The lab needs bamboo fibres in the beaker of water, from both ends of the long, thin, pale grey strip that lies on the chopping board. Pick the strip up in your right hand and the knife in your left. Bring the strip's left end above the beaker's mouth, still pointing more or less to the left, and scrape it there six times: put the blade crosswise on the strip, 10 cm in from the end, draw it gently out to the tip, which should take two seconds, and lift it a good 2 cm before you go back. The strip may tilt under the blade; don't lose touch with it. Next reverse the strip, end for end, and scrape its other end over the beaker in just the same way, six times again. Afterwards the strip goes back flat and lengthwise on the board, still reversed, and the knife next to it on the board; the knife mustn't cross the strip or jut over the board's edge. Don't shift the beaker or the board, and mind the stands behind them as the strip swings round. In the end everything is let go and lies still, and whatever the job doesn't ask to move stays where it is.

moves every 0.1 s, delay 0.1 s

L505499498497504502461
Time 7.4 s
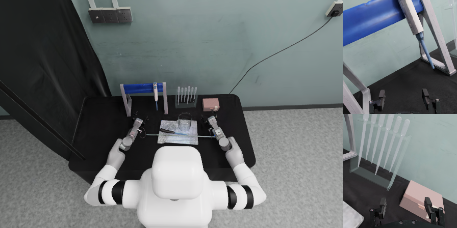C557 R561782431471511595588465531070e600756294 L448783430528511595589533470070e404753294

L510497495495508505461
L513494493493512508473
L517496491492514509492
L517496491492515509500
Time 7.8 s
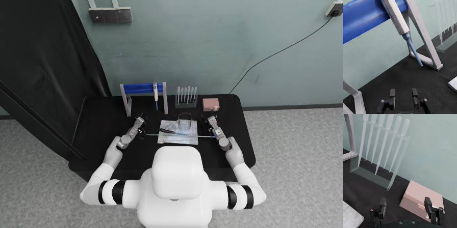C557 R561782431471511595588465531070e600756294 L452783427539522589581537455032e400750295

L518497491491515509500
L516497492491514509500
L517497492492515509500
L517498492492515509500
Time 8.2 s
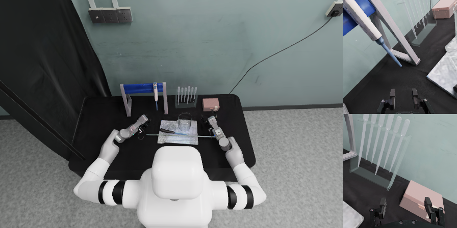C557 R561782431471511595588465531070e600756294 L460783422553539575564539434032e395744300

L517499492491514509500
L517500492491515509500
L516500493492515509500
L515502494492514509500
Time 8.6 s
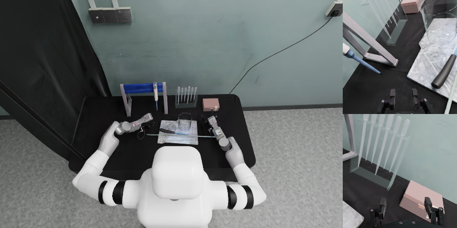C557 R561782431471511595588465531070e600756294 L467784417562556555542536417032e393740309

L517502494491514509500
L517503494491514509500
L517503494492514509500
L517506493491515509500
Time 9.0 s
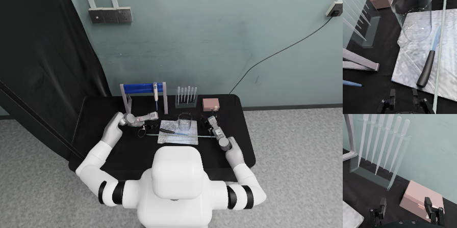C557 R561782431471511595588465531070e600756294 L474786413563570533519528406032e397736320

L517507494491515508500
L510503499496508505500
L508504499496507504500
L507508495494509506500
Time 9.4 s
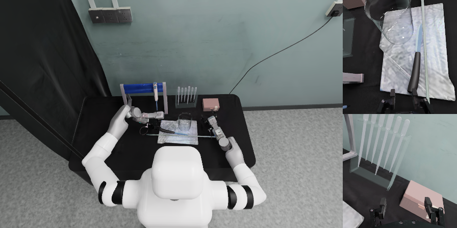C557 R561782431471511595588465531070e600756294 L479788410559579515500519402032e403733330

L509506497495509505500e513486522
L506503499497505503500e505486515
L501504500497504504500
L502505499497505503500
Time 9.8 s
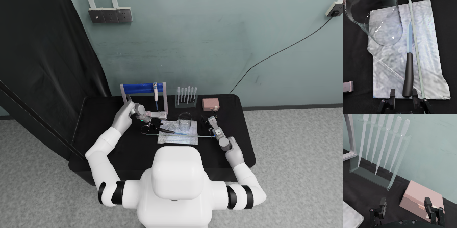C557 R561782431471511595588465531070e600756294 L482791409555583504489512401032e407729336

L504506499497505503500
L503507499497505504500
L504506499497506504500e511486515
L503504499497504502500e507485513
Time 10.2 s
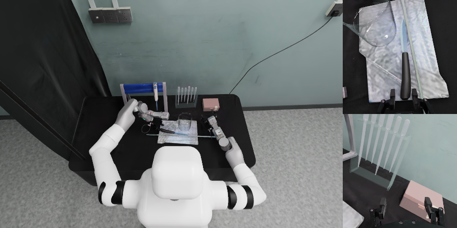C557 R561782431471511595588465531070e600756294 L483793408552586496481507402032e411727340

L498502501
L498501501
hold
hold
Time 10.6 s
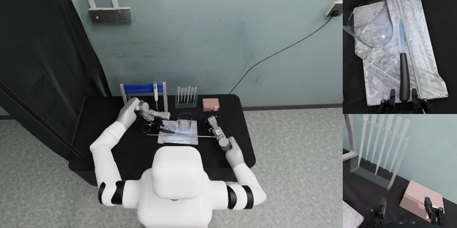C557 R561782431471511595588465531070e600756294 L483794408550586493479505402032e413724343

L500502500501500501500
L500503500501500503500
L499505499500499504500
L500506499501499504500
L500506498501499504500e498490504
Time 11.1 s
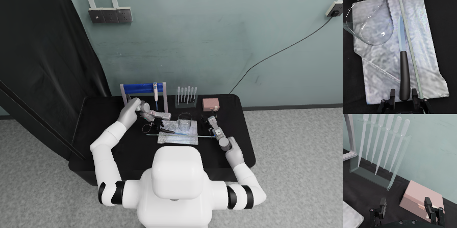C557 R561782431471511595588465531070e600756294 L483795408547588495480505402032e413723343

L500506497500500505500e498488505
L497507499501500505500
L502506500
L502505498
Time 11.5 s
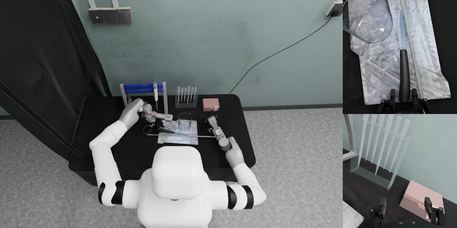C557 R561782431471511595588465531070e600756294 L483798408542591497480505402032e413721344

L502506499
L503508499e503496503
L503508499e503495504
L501507500
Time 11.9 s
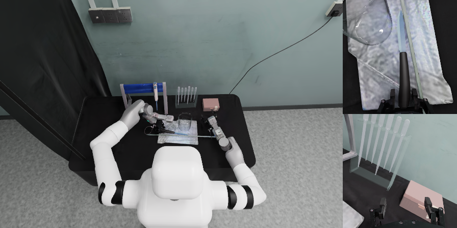C557 R561782431471511595588465531070e600756294 L485800407543590496480505402032e414721345

L501505500
L501505499
L500506499
L500506499
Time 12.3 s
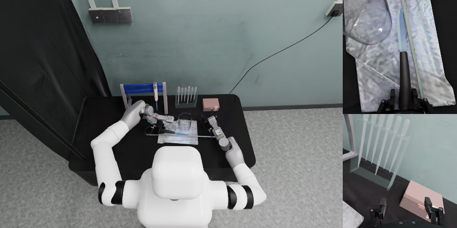C557 R561782431471511595588465531070e600756294 L485802407542591497480506402032e415720345

L500500500
L500500500
hold
hold
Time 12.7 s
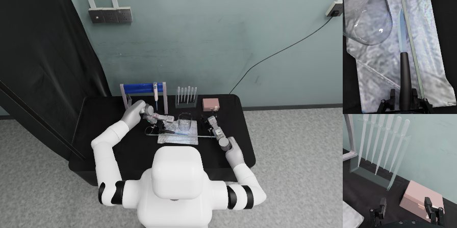C557 R561782431471511595588465531070e600756294 L485802408542591497480506402032e415720345

L499502500
L499503500
L499502500
L499502500
L499502500
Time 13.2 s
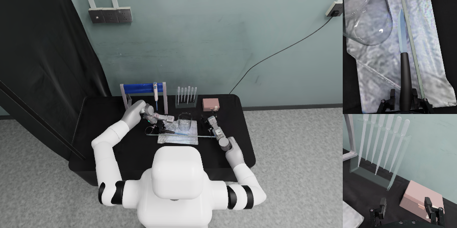C557 R561782431471511595588465531070e600756294 L485802408542591496480505402032e415720345

L499502499
L499502499
L499502500
L499502500
L499502499
L499503499500500500482
L499504500500500500482
L499503499500500500488
L499503500500500500491
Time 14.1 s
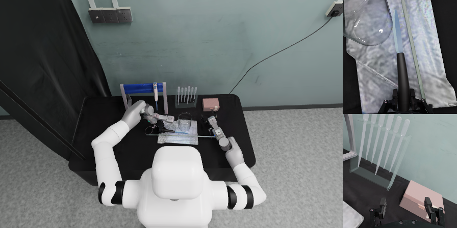C557 R561782431471511595588465531070e600756294 L485802408543590496480506402024e415721345

L499503499500500500491
L499503499500500500491
L499503499
L499503499
L499503499
L499503499
R498499496497498497464 L495489494
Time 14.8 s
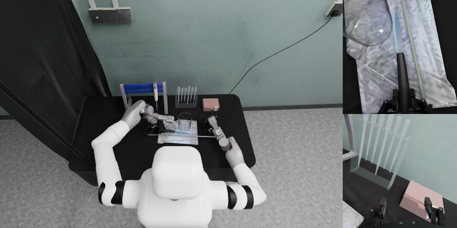C557 R561782431471511595588465531070e601755294 L486802408543590496479506402024e415720345

R496498491493496494464 L492476488
R496497493495496495475 L495478492
R495497492496496495493 L497474494
R495499489493495493500 L496468490
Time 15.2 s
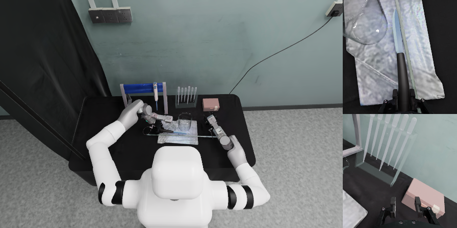C557 R560781429468520593584462537035e604753293 L483796404542591496480505402024e409718343

R495497488493494493500 L494462490e478477494
R496497492495496495500 L496473493e485480497
R495497490493495493500 L495478495496496497490
R493497484489493490500 L497477493491492492490
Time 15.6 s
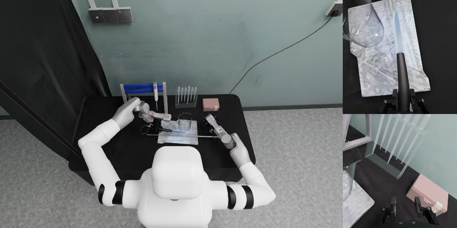C557 R559782424464533588578459547035e609749293 L481785400543590495481504402024e403712342

R492494483489492488500 L497475496489490490490
R491494483489491488500 L497478496488489490490
R491496483489491488500 L498480496488489490490e491493495
R492497484489491488500 L497480496488489489490e490492495
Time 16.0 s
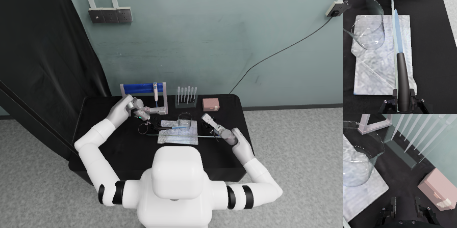C557 R556782417462554575565457563035e614742296 L480776397556582487494488401024e400711340

R490499484488491488500 L495480498488489491490
R491499485488491488500 L495480498488489490490
R490499485489491488500 L498478498488489489490
R490501486489492488500 L497479497487489490490
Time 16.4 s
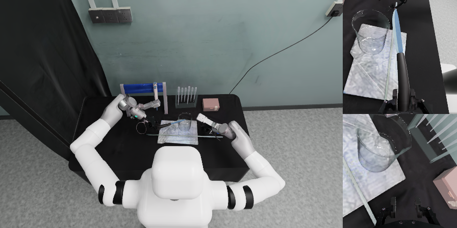C557 R552783409464573558549462578035e616736304 L480768395570570483507470405024e396710337

R488504487489492488500 L499479497488489490490
R488505489489491488500 L499479498488489489490e490497491
R489507490488491488500 L499479497488489489490e490496490
R489508491488492488500 L497481497488489491490
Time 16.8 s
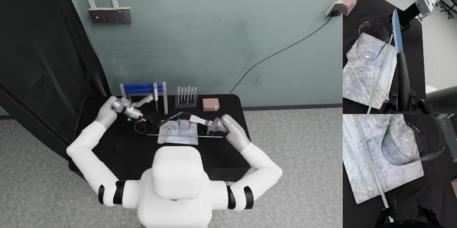C557 R548786403472588539532470590035e614731315 L479759394582555483515450415024e393711334

R489509493488492488500 L498479496488490490490
R489510494488492488500 L499479496488490489490
R494505498494496493500 L499487498493494494490
R495505499495496494500 L499496498
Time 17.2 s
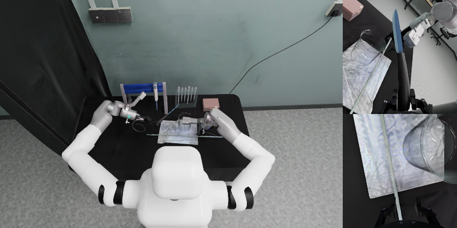C557 R543790399483596520518483597035e607725327 L479752393590541487520434427024e389711329

R495509497492495492500e484481522 L501496499
R492508497492494492500e482478524 L501497500
R499503502497497495500 L501497501
R499503501497498496500 L501497500
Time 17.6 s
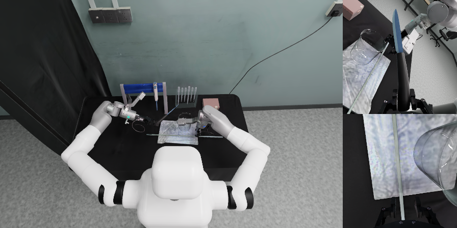C557 R541793398491599510511491599035e601720335 L479752392590541487520434428024e388711329

R498505499496497495500 L501498500
R495505499496496495500e485483515
R496505499495497495500e485480515
R500504502496497494500 Le499494501
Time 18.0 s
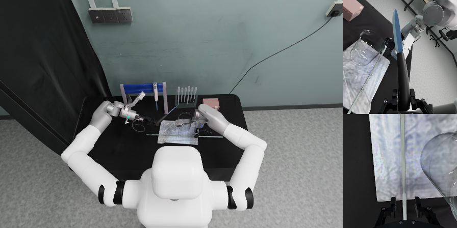C557 R539796397496600503506497600035e597716339 L479752392590541487520434428024e388711329

R499503501498498496500 Le499494501
hold
Re499493502
Re499493502
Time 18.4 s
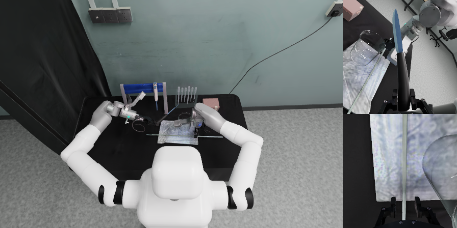C557 R539797397500600500504500600035e593713342 L479751392590541487520434428024e388710329

R502499502
hold
hold
hold
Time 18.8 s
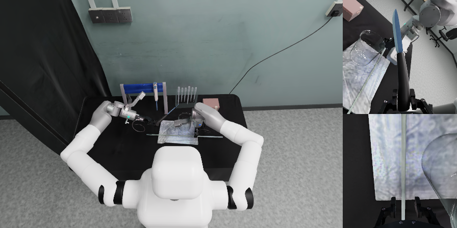C557 R539796397500600500504499600035e593712343 L479751392591540487519434428024e388710329

hold
hold
hold
hold
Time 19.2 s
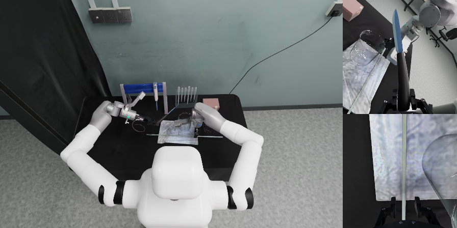C557 R539797397500600500504500600035e593712343 L479751392591540487519434428024e388710329

R500502500500500500483
R499504500500500500483
R499506499500500501489
R498508497e499495502
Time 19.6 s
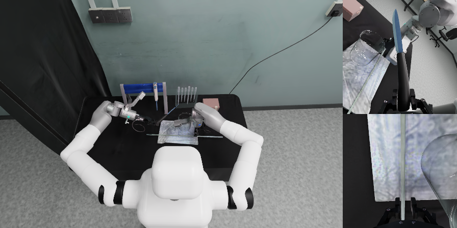C557 R539797397500600501504499600019e593712343 L479751392591540487519434428024e388710329

R499506497e498492503
R501504500
R499506499
R499505499
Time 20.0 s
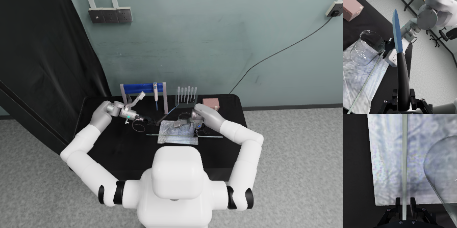C557 R538799397500600501504499600018e592711343 L479751392591540487519434428024e388710329

R500506498
R500508499
R499508498e497497502
R499507498e497495502
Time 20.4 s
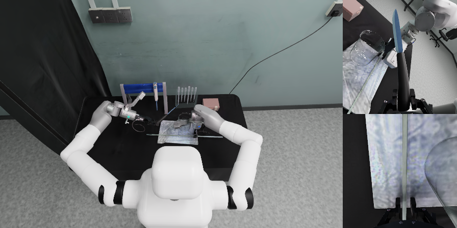C557 R538802397499600501504499600018e592712343 L479751392591540487519434428024e388710329

R502505501
R501505500
R500505499
R500506498
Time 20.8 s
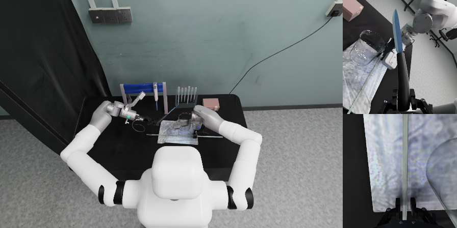C557 R538804397500600501504499600018e591711344 L479751392591540487519434428024e388710329

R500506499
R500500500
R500500500
hold
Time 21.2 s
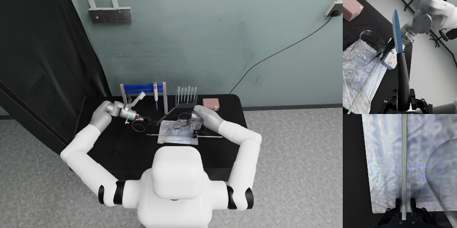C557 R538804397499600501504499600018e591711344 L479751392591540487519434428024e388710329

hold
hold
hold
R500501499500500500482
R500502499500500500482
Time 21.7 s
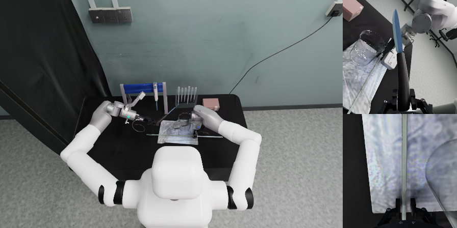C557 R538804397499600501504499600013e591711344 L479751392591540487519434428024e388710329

R500501500500500500492
R500501500500500500493
R500501500500500500493
R500501500500500500493
R500495500
R500489500
R504476498
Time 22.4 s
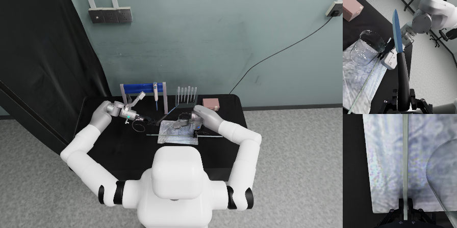C557 R538803397500600500504500600008e591710344 L479751392591540487519434428024e388710329

R509466497
R514463499505500500493
R517465499508500500493
R512475499507500500493e520480490
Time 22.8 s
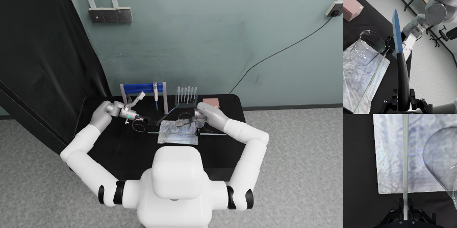C557 R542792395500600504504496600008e597704341 L479751392591540487519434428024e388710329

R512477501511500500493e523484485
R518476500516500499493
R521476499518501500493
R520477499519500500493
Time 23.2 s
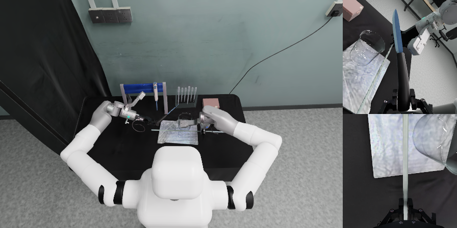C557 R549783396502597522505478597008e608699334 L479751392591540487519434428024e388710329

R522479499519500500493
R523482497518500500493
R525484498517500500493
R526486499517500500493 Le499494501
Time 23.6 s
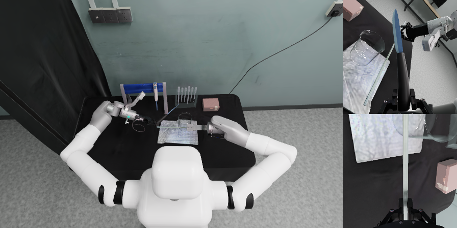C557 R559774396503587549505451587008e620700320 L479751392591540487519434428024e388710329

R527488500518501500493 L506500499497497497490e499498499
R527489500517501500493 L511501498493494495490
R527491500517501500493 L518503495489492492490
R528492502518501500493 L521503494488491490490
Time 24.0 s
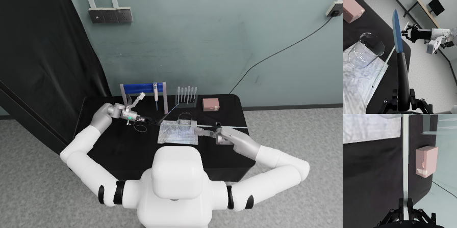C557 R570769397505571570504430571008e627702305 L482751393593535491520428434024e388711328

R529495501517501500493 L522504493488491490490
R530496501516501499493 L523504494488491490490
R530498502516501499493 L523503494487491490490
R531499504517501499493 L524503493487490490490
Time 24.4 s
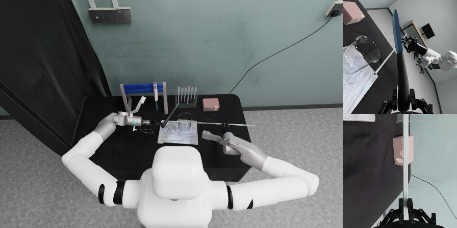C557 R582765399506549587504413549008e631702293 L491752391598521500518415451024e388716325

R533501506516501499493 L524503493488490490490
R532502507516501499493 L523503493488491490490
R520502504509502499493 L514502496492495494490
R517504504507502499493 L514501496493496495490
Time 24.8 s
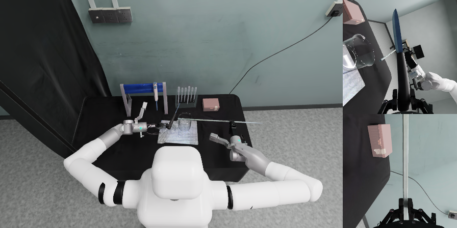C557 R593763402507527596502404527008e631702289 L499753389599509511512406468024e388722322

R515498509511500500493 L515499499492494493490
R519503508510501499493 L517501495492495493490
R511503504505501499493 L510501496496497496490
R507503505504500500493 L508500497497497497490
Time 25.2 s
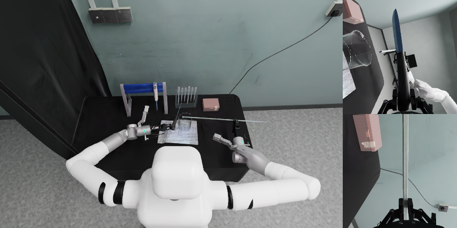C557 R599763405508513599501401513008e631704291 L504753389598503518507403478024e389725321

R507500507506500500493 L508499499496497497490
R508501506505501500493 L509500498496498497490
R506501505504500500493 L508500499496498497490e504510497
R505500506505500500493 L508500499496497497490e504510496
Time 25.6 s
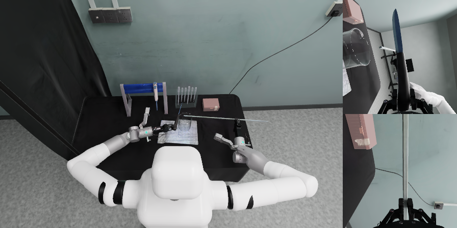C557 R602763407508506599501400506008e630706293 L506753389598501522505402483024e389727320

R506501506505500500493 L508499498496497496490
R506501505504500500493 L508499498497498497490
R505501503 L506500498498499498490
R502501502 L503499499
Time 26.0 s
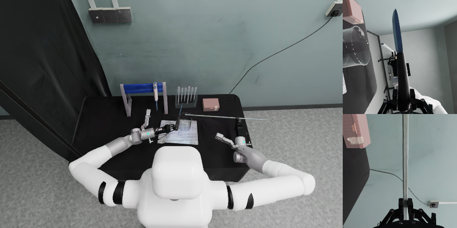C557 R604763409508500600501400500008e630708295 L509753389597498525502401487024e390729319

L502499499
L502499499
hold
hold
hold
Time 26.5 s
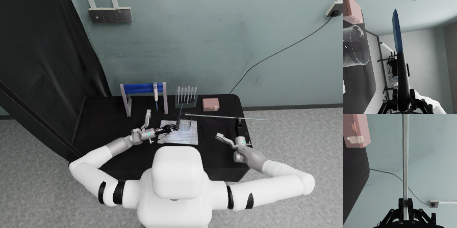C557 R604763409508500600501400500008e630708296 L509753388597498526501401487024e391730319

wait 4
L514496499
L529493498499501500490
L535490496
L534493497
